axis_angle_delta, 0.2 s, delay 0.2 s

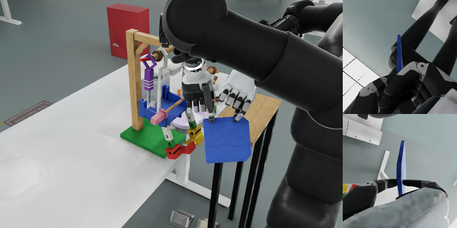R 223 72 218, -2 50 -86, -37 80 47, 7, tips -4 116 200, -6 147 204, -16 119 142, -33 122 143, -50 129 144. L 271 102 217, -67 20 -71, 33 -78 -54, 7, tips 40 118 196, 43 149 198, 41 120 137, 59 123 134, 77 131 132. Camera -9 727 686, 46 -70 -55, -83 -55 1

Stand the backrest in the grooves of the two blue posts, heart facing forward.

right position: 0.0 0.0 -0.1; rotation: -0.94 -0.20 -0.28 0.3; gripper: 0.0
left position: 0.0 0.0 0.0; gripper: 3.6; thumb: 0.0 -1.2 0.3; index: 0.1 1.0 0.5
